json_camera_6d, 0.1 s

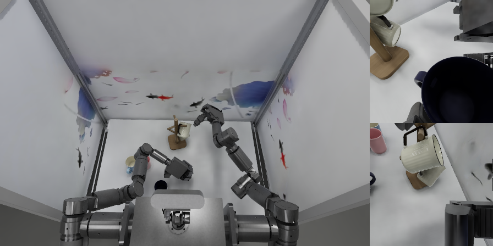R 107 -18 1335, -64 41 65, -52 39 -76, 124, tips -61 -27 152, -103 -169 146, -78 -190 142, -6 -90 64. L -25 289 1376, -6 -6 100, 98 18 7, 71, tips -58 69 138, -77 161 130, -39 153 127, -11 105 32. Camera 1418, 1 -54 -84
{"right": {"position": [0.107, -0.018, 1.335], "rotation": [0.564, 0.825, 0.031, -0.521, 0.385, -0.761], "gripper": 0.124, "thumb": [-0.061, -0.027, 0.152], "index": [-0.103, -0.169, 0.146], "middle": [-0.078, -0.190, 0.142], "ring": [-0.006, -0.090, 0.064]}, "left": {"position": [-0.025, 0.289, 1.376], "rotation": [0.187, -0.981, -0.049, 0.980, 0.184, 0.075], "gripper": 0.071, "thumb": [-0.058, 0.069, 0.138], "index": [-0.077, 0.161, 0.130], "middle": [-0.039, 0.153, 0.127], "ring": [-0.011, 0.105, 0.032]}}

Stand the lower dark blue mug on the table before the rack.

{"right": {"position": [0.107, -0.018, 1.335], "rotation": [0.565, 0.825, 0.031, -0.521, 0.386, -0.761], "gripper": 0.124, "thumb": [-0.062, -0.027, 0.152], "index": [-0.103, -0.170, 0.146], "middle": [-0.079, -0.190, 0.142], "ring": [-0.006, -0.090, 0.064]}, "left": {"position": [-0.025, 0.289, 1.376], "rotation": [0.189, -0.981, -0.051, 0.980, 0.185, 0.075], "gripper": 0.056, "thumb": [-0.058, 0.069, 0.138], "index": [-0.077, 0.161, 0.130], "middle": [-0.038, 0.152, 0.127], "ring": [-0.011, 0.105, 0.032]}}
